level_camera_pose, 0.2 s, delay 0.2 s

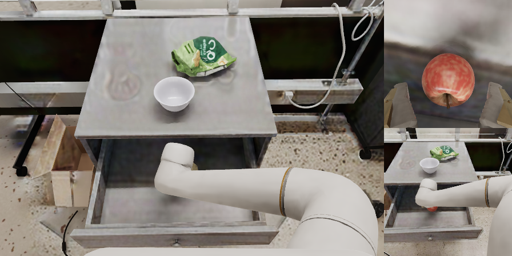R -47 845 442, 0 92 38, -98 8 -20, 109. Camera 1149, 0 80 60, 100 0 0
R488711360500592538402508480109

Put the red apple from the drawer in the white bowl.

R488715362500593538402508480106
